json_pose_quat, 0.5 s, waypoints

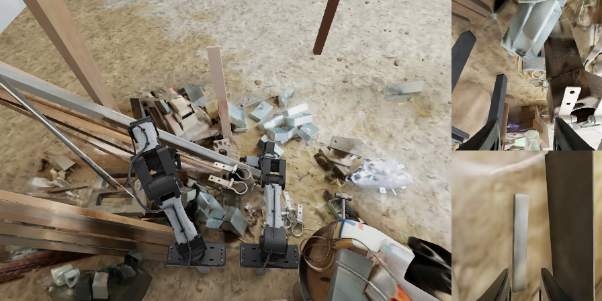R 564 -140 35, 38 24 -90, 93 -8 37, 23. L 283 228 452, -14 -36 -92, 93 -36 0, 40. Camera -170 -1 1298, 55 3 -83, 3 -100 -2
{"right": {"position": [0.564, -0.140, 0.035], "rotation": [0.046, 0.701, 0.676, 0.223], "gripper": 0.023}, "left": {"position": [0.283, 0.228, 0.452], "rotation": [0.110, 0.809, 0.555, -0.162], "gripper": 0.040}}

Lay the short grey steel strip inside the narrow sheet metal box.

{"right": {"position": [0.564, -0.154, 0.121], "rotation": [0.047, 0.702, 0.674, 0.224], "gripper": 0.024}, "left": {"rotation": [0.110, 0.809, 0.554, -0.163]}}
